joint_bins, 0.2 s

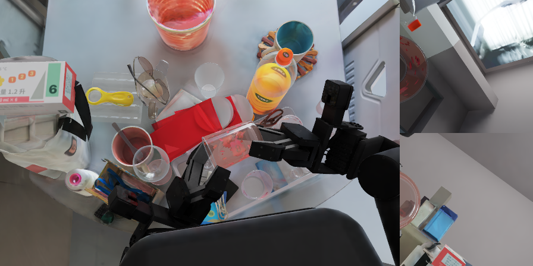R joints 21 -21 -4 -118 -59 51 65, 276 -81 302, 14 94 32, 62 16 -76, 61. L joints 24 29 -50 -114 59 -31 -25, 256 -22 300, 68 -61 41, -62 -17 77, 84. Camera 159 20 898, 23 -3 -97, -14 -99 0

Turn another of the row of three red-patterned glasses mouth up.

128 128 128 128 127 127 128 114 126 126 128 128 127 130 130 205
